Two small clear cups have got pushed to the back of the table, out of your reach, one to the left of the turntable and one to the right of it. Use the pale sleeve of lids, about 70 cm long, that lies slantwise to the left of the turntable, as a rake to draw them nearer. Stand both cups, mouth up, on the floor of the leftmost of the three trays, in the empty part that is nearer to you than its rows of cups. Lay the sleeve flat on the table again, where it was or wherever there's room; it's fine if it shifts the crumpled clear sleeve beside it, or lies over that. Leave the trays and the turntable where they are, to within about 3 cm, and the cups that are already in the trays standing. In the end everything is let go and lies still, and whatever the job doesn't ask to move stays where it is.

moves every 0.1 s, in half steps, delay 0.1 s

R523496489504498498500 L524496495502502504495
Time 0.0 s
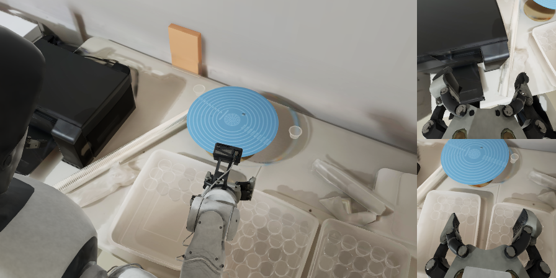C554 R513732386521561577596501473121e480725268 L371727423552558562577500436120e327713310

R544492477510498499500 L549494493504504506495
R570492462512500497500 L587486485505510508487
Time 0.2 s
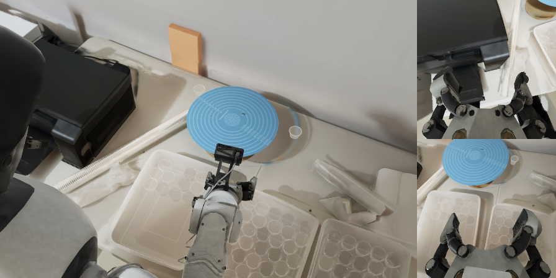C554 R516731384520558579597501475121e481724265 L375726423551559563576503435117e328714310

R581492455514498495500 L605484482505510510490
R589494451514498495500 L619480481505512510484
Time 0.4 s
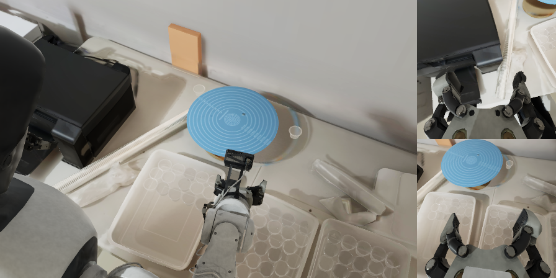C554 R523729381519552583597501477121e482723260 L384726421550561562574508433108e330715313

R589496449514500495500 L621482481505514510489
R589494449514500495500 L623492488507514510484
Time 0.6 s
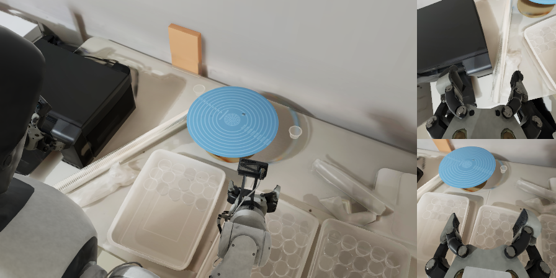C554 R531728376519547586598501478121e483721256 L395725420549562561571512431098e333718317

R589494451514500497500 L625502492507512508489
R591492452514500497500 L620522497505512508485
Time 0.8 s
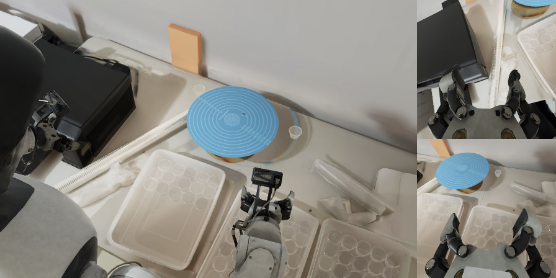C554 R540727372519541589598501479121e484720253 L406725419548562562568517429089e337720321

R589492451514498497500 L616534505503512510490
R589492451514498495500 L607548513503510510486
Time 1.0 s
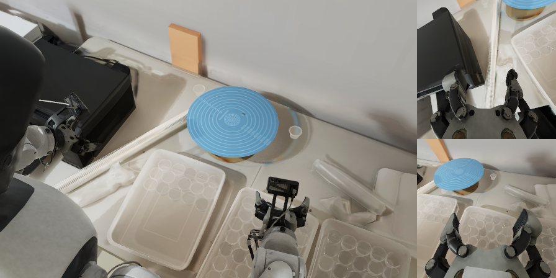C554 R548726368518536592598501481121e486719252 L417728420548563561565521427081e342721326

R589490451516500495500 L603554518504510508490
R579492459514500497500 L577576523502508508489
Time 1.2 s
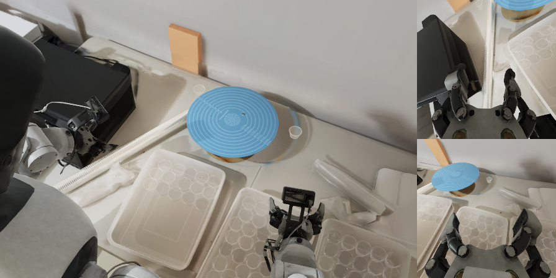C554 R556724363517530594598500482121e488717251 L427734422548563561562524426073e347722330

R568494464510500499500 L552592527502506506494
R539496480 L514606529
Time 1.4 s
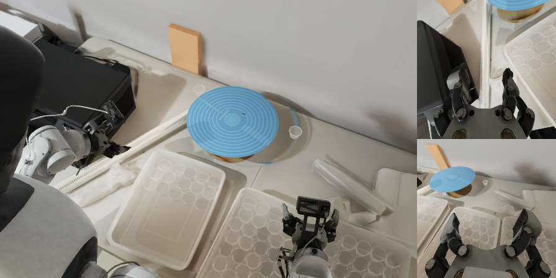C554 R562724360517526595598500482121e490717251 L433742425548564561560526425068e349722333

R516498493 L490608529
Re511488487 L476590527
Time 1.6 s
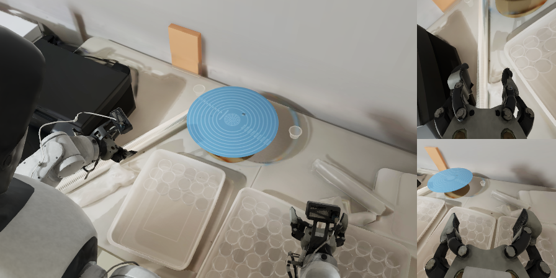C554 R564724359518526595598500482121e492716250 L433752428549563560559526424067e349722334

Re511486485 L477574521
R498504498 L487538511
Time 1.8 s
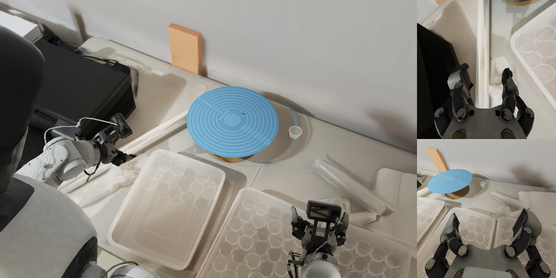C554 R565723359518526595598500482121e492715250 L431759430548564560559526424067e347722334

L492516504
hold
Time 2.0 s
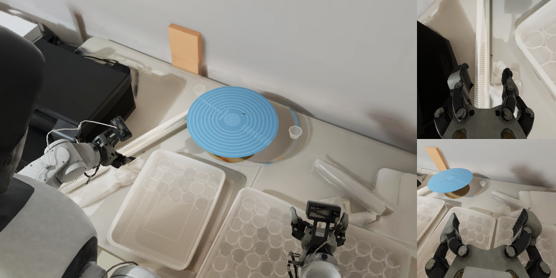C554 R564724359517526595598500482121e492715249 L430761430548564560559526424067e347722335

hold
hold
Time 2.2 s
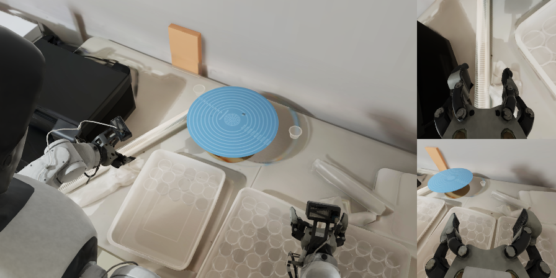C554 R564724359517526595598500482121e492715249 L430761430548564560559526424067e347722335

hold
hold
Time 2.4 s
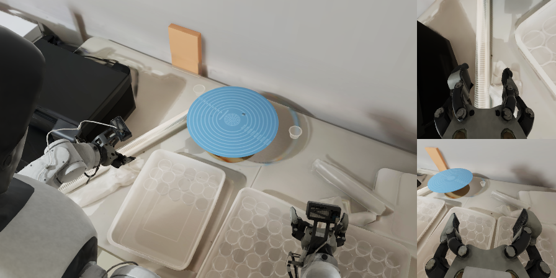C554 R565724359518526595598500482121e493715249 L430761430548564560560526424067e347722335

hold
L496514506
L491530509
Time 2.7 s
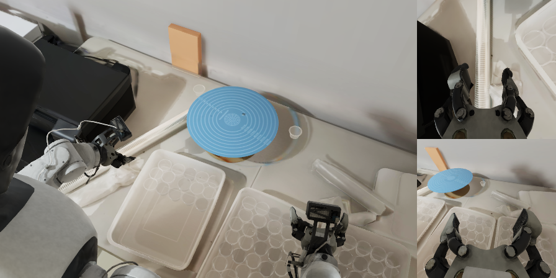C554 R564724359518526595598500482121e493715249 L430762431548564560560526424067e347722335

L485542513
L485544513
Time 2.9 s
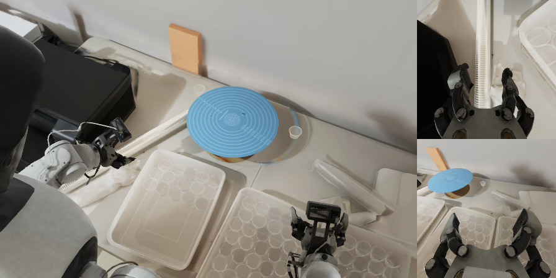C554 R564724359518526595598500482121e493715249 L429766432548564560560526424067e347722335

L485544513
L487542511
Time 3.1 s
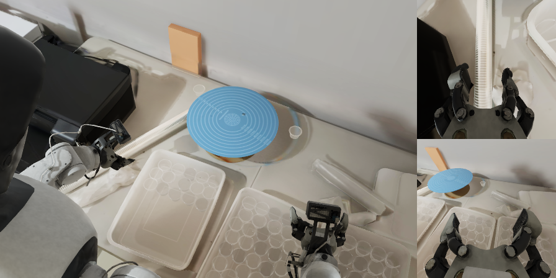C554 R564724359518526595598500482121e493715249 L428770433548564560560526424067e346722336

L492526507500500502460
L496510502500500502460
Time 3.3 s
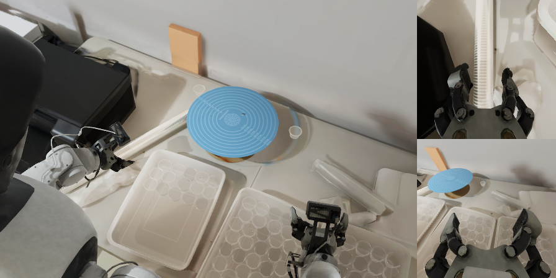C554 R564724359518526595598500482121e493715249 L427773434548564560560527424055e346722336

L500500500500500500460
L500500498500500500460
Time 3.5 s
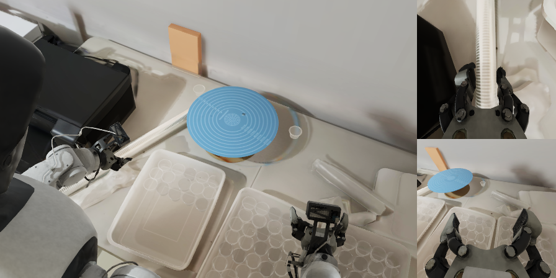C554 R564724359518526595598500482121e493715249 L427773434547564560560527424040e346722337

L500500498500500500461
L500500498500500500461
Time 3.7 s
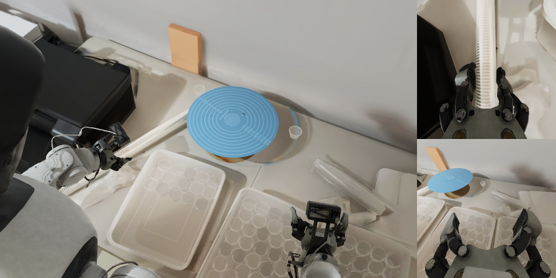C554 R564724359518526595598500482121e493715249 L427773434547564560560527424040e346722337

L502500500500500500461
L502500500
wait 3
L502480496500496498490
L504458494502492496490
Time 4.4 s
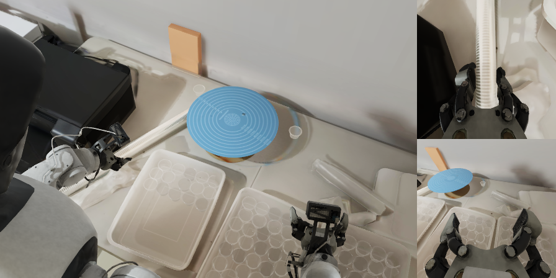C554 R564724359518526595598500482121e493715249 L426772434546565561560527425040e346722336

L510436495496486494490
L510428493488484493490
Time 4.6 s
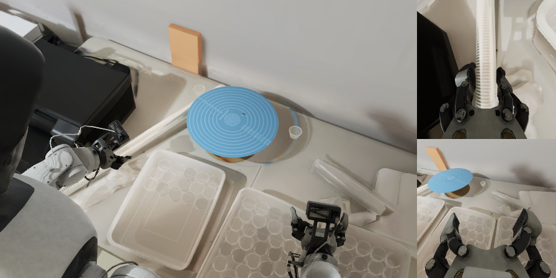C554 R564724359518526595598500482121e493715249 L427767433544565562564525427040e348722334

L512414495479484489490
L510406499473484484490
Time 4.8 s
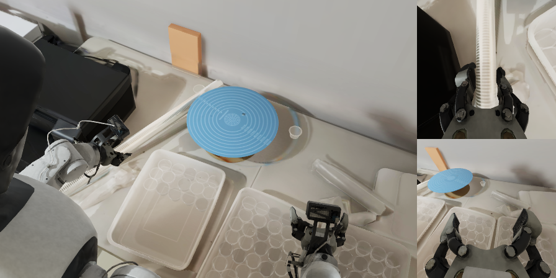C554 R564724359518526595598500482121e493715249 L428761431542569558569518429040e352723334

L510388507473490478490
L509378511474496474490
